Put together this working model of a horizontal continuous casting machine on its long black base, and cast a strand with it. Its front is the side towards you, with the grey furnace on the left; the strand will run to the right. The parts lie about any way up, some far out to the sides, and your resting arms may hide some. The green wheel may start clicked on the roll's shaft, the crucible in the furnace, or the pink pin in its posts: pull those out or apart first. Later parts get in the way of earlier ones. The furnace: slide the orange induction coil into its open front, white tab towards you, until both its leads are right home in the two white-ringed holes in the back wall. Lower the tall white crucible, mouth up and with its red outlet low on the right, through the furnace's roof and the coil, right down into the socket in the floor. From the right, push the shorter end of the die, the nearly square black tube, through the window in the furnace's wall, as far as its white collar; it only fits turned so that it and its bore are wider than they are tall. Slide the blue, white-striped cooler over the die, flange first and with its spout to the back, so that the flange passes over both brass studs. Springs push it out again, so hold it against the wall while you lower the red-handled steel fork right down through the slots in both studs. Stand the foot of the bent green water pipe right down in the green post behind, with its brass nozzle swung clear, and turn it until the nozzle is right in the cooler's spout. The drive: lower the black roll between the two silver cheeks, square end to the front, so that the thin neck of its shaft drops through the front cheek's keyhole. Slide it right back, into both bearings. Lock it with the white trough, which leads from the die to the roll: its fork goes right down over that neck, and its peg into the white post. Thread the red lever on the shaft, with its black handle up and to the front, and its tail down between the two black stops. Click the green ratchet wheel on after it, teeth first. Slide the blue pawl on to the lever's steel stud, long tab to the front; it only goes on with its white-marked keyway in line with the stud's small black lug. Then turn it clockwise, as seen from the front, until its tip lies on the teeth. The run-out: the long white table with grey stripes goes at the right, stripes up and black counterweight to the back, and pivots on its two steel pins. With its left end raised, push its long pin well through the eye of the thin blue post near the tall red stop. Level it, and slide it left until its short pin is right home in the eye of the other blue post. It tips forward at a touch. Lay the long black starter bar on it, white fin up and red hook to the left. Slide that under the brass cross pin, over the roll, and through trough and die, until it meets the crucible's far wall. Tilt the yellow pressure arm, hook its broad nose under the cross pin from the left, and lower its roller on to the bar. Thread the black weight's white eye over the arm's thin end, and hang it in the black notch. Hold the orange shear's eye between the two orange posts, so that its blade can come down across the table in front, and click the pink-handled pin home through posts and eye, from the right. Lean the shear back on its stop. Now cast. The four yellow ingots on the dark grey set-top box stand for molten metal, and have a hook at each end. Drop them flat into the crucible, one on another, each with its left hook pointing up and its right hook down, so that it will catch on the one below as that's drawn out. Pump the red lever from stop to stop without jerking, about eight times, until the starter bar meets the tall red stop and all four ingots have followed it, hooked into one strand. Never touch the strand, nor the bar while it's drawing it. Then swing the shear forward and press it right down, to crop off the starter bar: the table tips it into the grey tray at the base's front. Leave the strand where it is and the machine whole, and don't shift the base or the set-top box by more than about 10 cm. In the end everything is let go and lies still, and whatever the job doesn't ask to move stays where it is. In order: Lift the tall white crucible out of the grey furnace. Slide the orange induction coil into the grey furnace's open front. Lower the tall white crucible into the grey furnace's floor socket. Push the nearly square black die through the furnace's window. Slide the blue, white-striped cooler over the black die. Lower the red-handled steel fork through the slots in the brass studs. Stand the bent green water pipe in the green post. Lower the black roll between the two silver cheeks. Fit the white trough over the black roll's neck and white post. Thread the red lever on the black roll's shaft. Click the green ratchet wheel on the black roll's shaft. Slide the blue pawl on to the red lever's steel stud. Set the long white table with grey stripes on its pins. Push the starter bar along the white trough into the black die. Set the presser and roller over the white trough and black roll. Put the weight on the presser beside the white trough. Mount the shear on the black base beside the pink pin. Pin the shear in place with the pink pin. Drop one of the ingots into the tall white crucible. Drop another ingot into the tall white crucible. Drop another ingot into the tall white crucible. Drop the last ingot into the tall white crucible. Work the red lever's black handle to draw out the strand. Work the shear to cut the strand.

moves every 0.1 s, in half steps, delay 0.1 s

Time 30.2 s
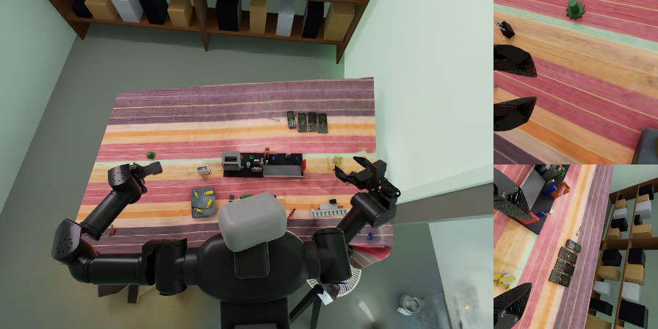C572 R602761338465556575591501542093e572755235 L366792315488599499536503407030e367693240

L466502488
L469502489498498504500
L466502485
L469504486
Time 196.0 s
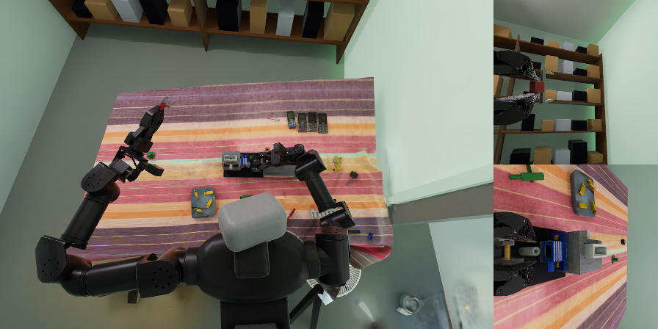C572 R500799348415553502502500600029e581747266 L420686365554474580512597523020e366687232

L510498500501504504490
L510498500
L504498502
hold
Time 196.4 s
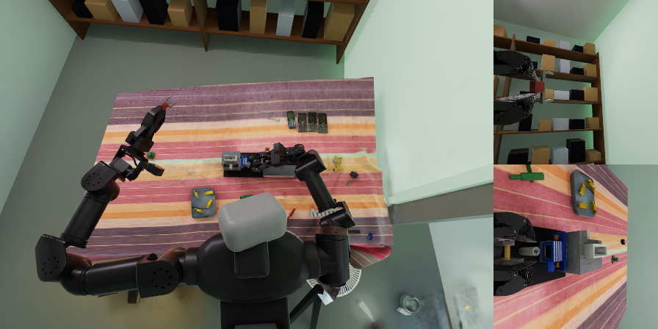C572 R500799348415553502502500600029e581747266 L421686365556475579511597523020e366687232

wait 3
L511502502501504504490
L523504500502506509490
L530504500500508510490
L530504500500510510490
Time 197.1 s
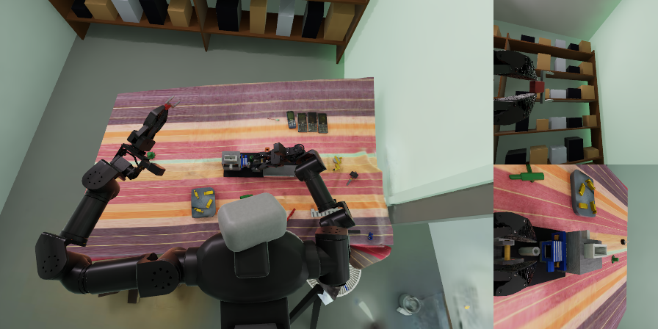C572 R500799348415553502502500600029e581747266 L424687365559477578508597523020e366686234

L530502500501510512490
L526502501502508509490
L527504499502508509490
L529508498501510512490
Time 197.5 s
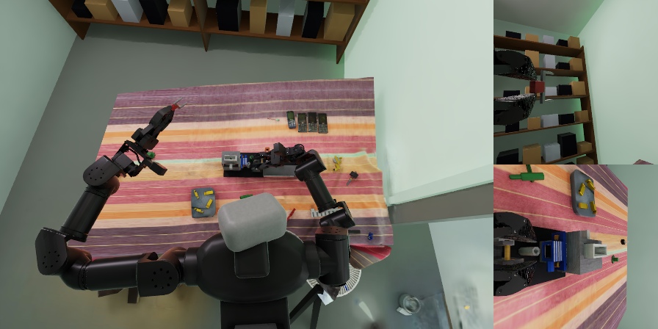C572 R500799348415553502502500600029e581747266 L430688365565481574502597523020e366685237

L530506497501510512490
L528506497503508510490
L528508497503510510490
L523506497500508507490
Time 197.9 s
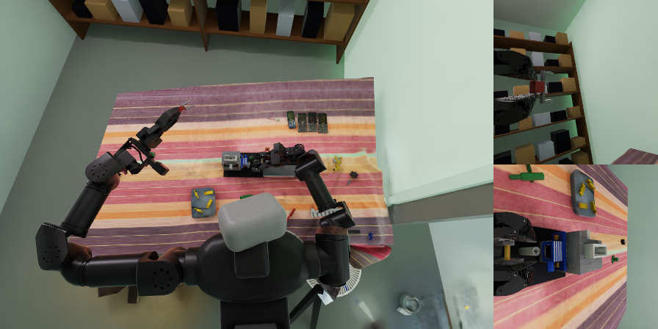C572 R500799348415553502502500600029e581747266 L436690364571486569496597524020e366685240

L522504499500508507490
L526508495500508510490
L528510497501510512490
L528510494503510510490
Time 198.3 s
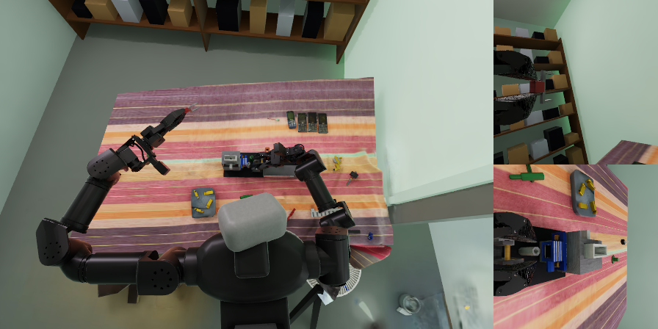C572 R500799348415553502502500600029e581747266 L441692364576491565491596525020e366684244

L526508495503510510490
L522506496502508509490
L522506496502506509490
L525512493502508509490
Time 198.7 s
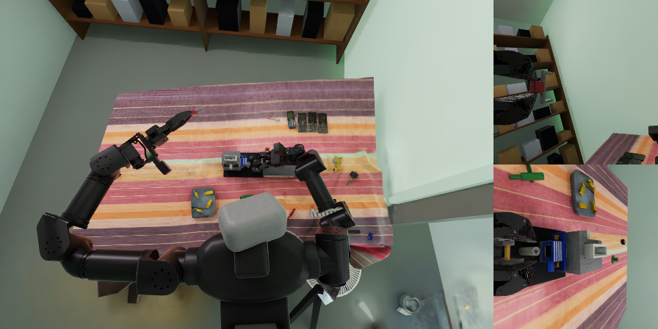C572 R500799348415553502502500600029e581747266 L446694363580495560485595527020e367682247

L528512491503510510490
L527512492501510512490
L525512493501510512490
L519508495502508509490
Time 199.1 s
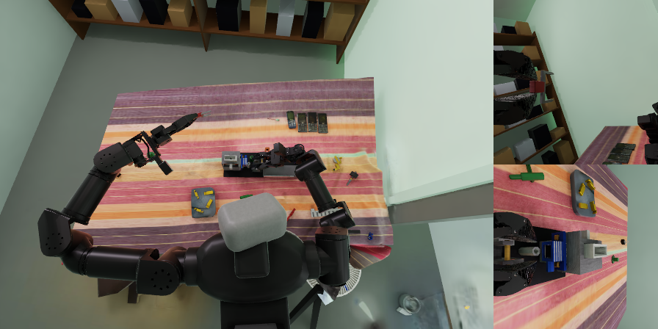C572 R500799348415553502502500600029e581747266 L451697361584501555480593529020e367681250

L519508495500508507490
L522512493502508509490
L527514492503510510490
L527514492502510513490
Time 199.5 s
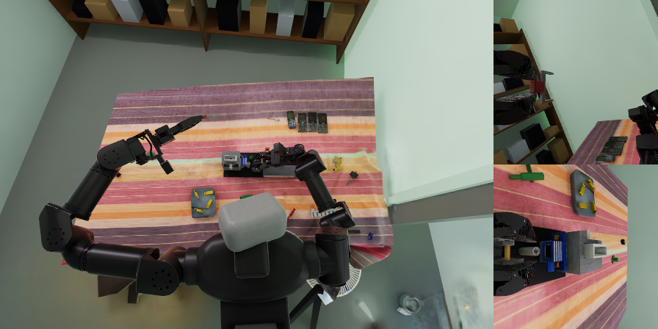C572 R500799348415553502502500600029e581747266 L455699360587506550475592532020e368680253

L527512492502510513490
L516506495502508506490e504506512
L516510495502508506490e504508515
L518516494503508510490
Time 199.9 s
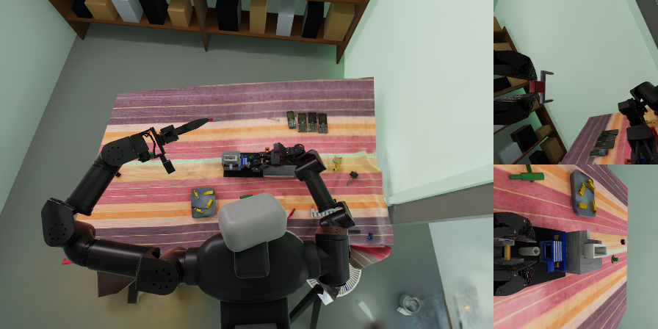C572 R500799348415553502502500600029e581747266 L459701359589511544471589535020e369680257

L524518492501510512490
L524518492501510512490
L522516493501510512490
L521516491504512512490
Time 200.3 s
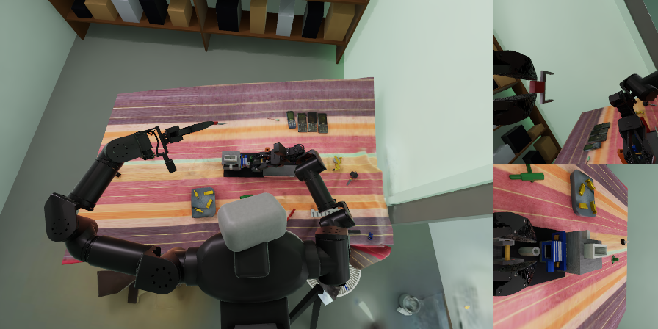C572 R500799348415553502502500600029e581747266 L464705357591518538466586539020e371679260

L520518493504512512490
L521518491502510513490
L521518491502510513490
L520514493503510510490
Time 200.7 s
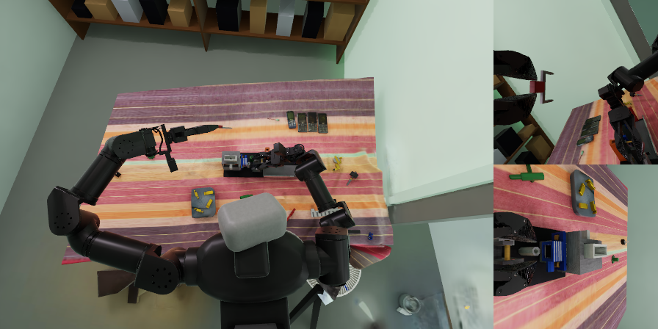C572 R500799348415553502502500600029e581747266 L468709356591526532462582543020e373678264

L518514494503510510490
L517518492504512512490
L518520491504512512490
L518520491504512512490
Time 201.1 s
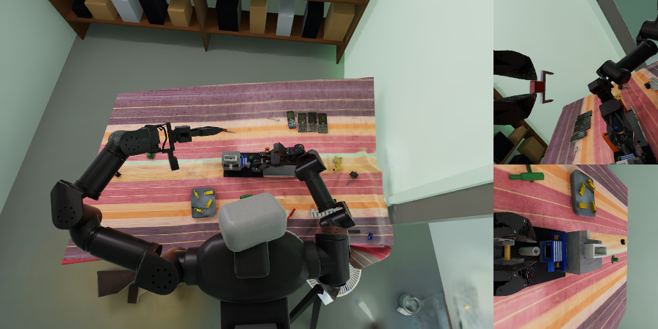C572 R500799348415553502502500600029e581747266 L471713354591533526458577549020e375676268

L514514492502510509490
L514516492502508509490
L514522492504510512490
L516526488505514514490
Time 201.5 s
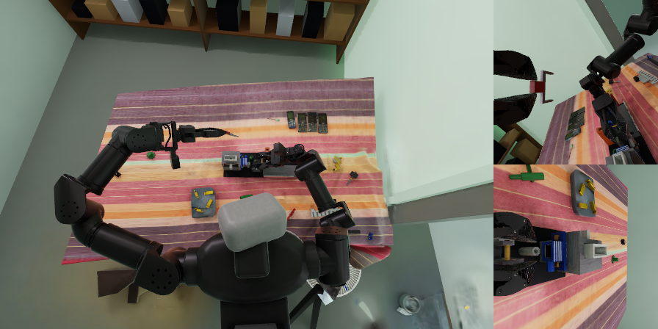C572 R500799348415553502502500600029e581747266 L474717353590539520456572553020e377675272

L517524489505514514490
L511516494502508509490
L510516493502508509490e508506514
L508524491504510512490e509506516
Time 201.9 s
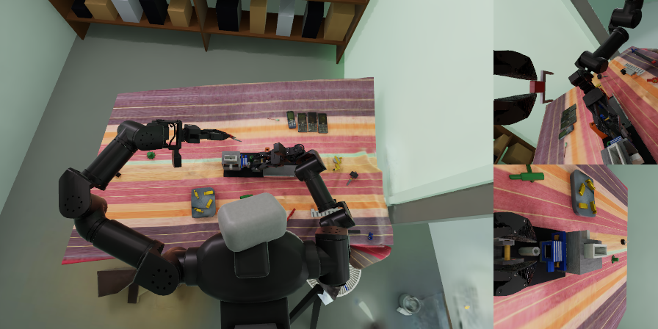C572 R500799348415553502502500600029e581747266 L477721351588546515455567559020e379674276

L514526489504512512490
L516526488502514513490
L510516493502508509490
L508516494503508508490
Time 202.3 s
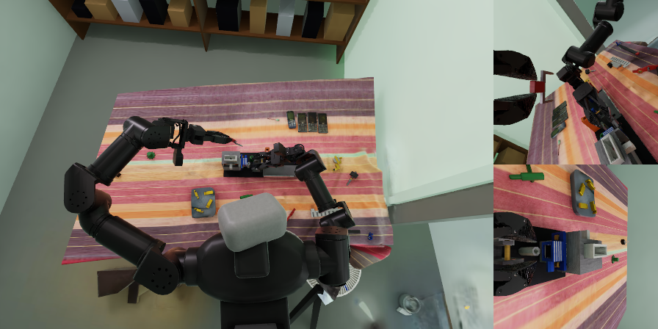C572 R500799348415553502502500600029e581747266 L479726350584553509454561565020e382674279

L507526492504510512490
L513530488505514514490
L512528489505514514490
L512528489505514514490
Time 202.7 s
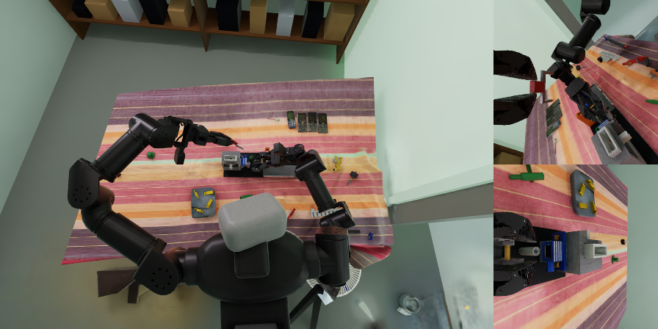C572 R500799348415553502502500600029e581747266 L481730349580559506455555570020e385673282

L512528489505514514490
L512530489505514514490
L510528490505514514490
L510528490505514514490
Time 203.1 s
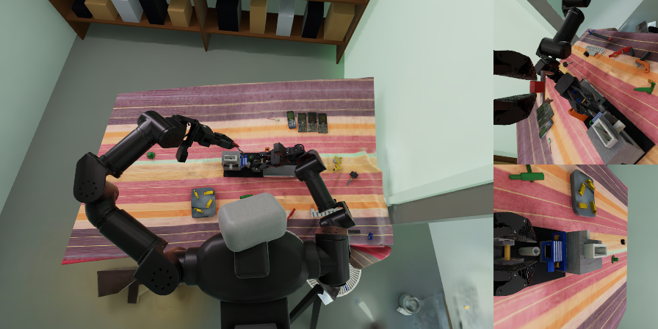C572 R500799348415553502502500600029e581747266 L483736348574567501457547577020e388671286

L510528493505514514490
L508532491505514514490
L507528492504514512490
L508528494505514514490
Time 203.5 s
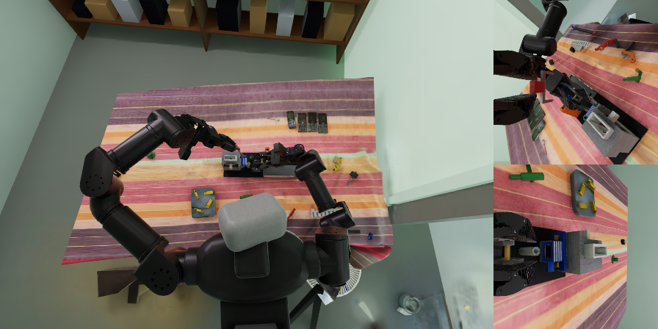C572 R500799348415553502502500600029e581747266 L484741347568574497461539583020e392670289

L508530497508514514490
L506532495507514512490e518508517
L507528492506514511490e517510515
L510528493506514511490
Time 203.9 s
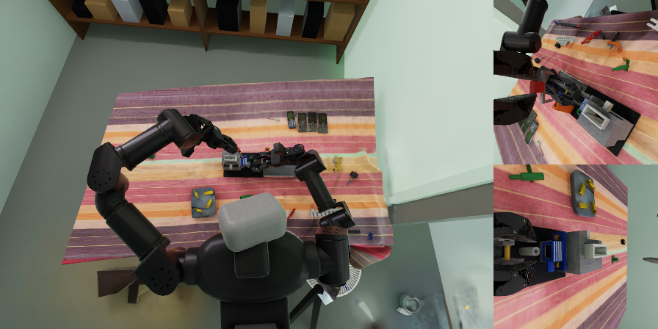C572 R500799348415553502502500600029e581747266 L485747347560580496466531589020e396670293

L509528496507514512490
L506532495507516512490
L506530495506514511490
L505530496506514511490
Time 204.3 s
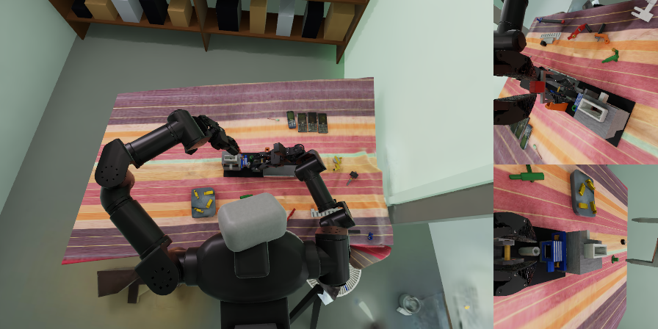C572 R500799348415553502502500600029e581747266 L487752347553585495473523593020e400670296

L505530496507516512490
L505532496507516512490
L506528498506514511490
L503528498507512512490
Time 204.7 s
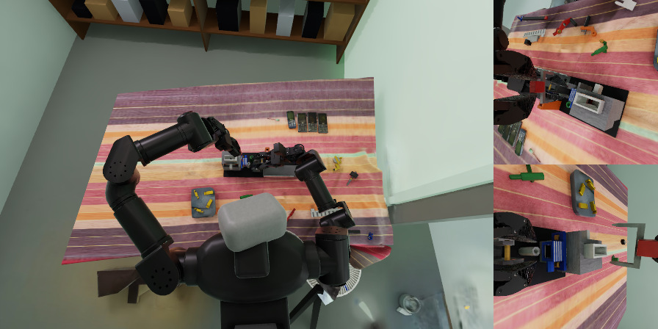C572 R500799348415553502502500600029e581747266 L488758347545589494481516597020e405670298

L503532500508514511490
L503532500508516511490
L502530496506514511490
L504530495506512511490
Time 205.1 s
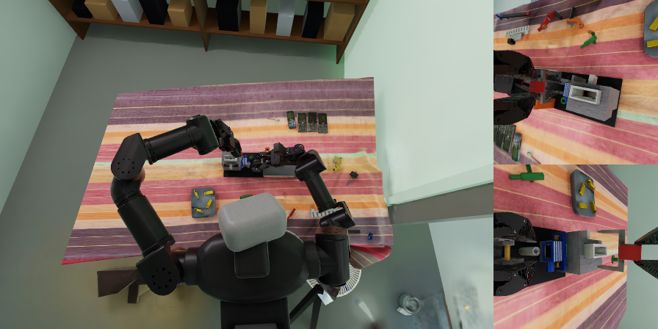C572 R500799348415553502502500600029e581747266 L488763348538593496490508599020e409670300

L504530495506512511490
L504530495504512509490
L502528496503510508490
L500526497503508508490
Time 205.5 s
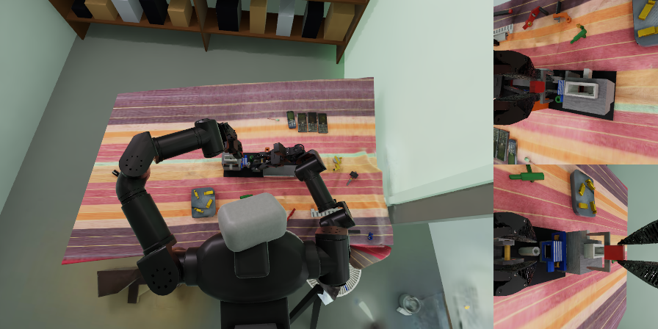C572 R500799348415553502502500600029e581747266 L489768348531595498497503600020e413670302

L500520500503506508490
L500518500501504504490
L499518498
L496520498
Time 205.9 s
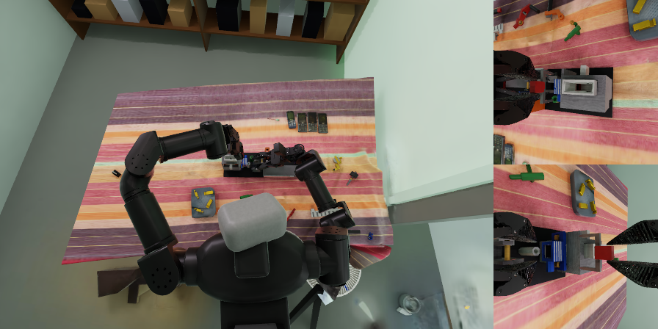C572 R500799348415553502502500600029e581747266 L490772348528596498501501600020e416671303

L499518498501502502490
L497514500
L500512497
L498514497
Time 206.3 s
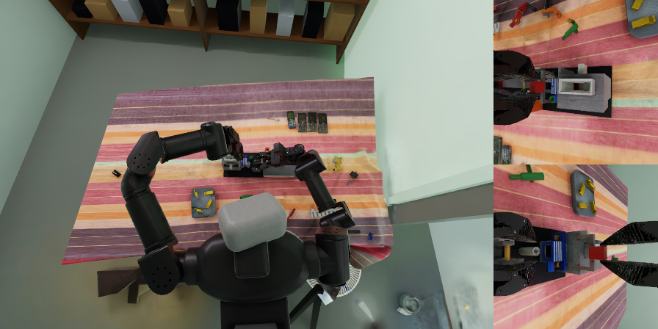C572 R500799348415553502502500600029e581747266 L489774348527596499502501600020e416672304

L499514498
L497514500
L499512498
L499514498501500502490
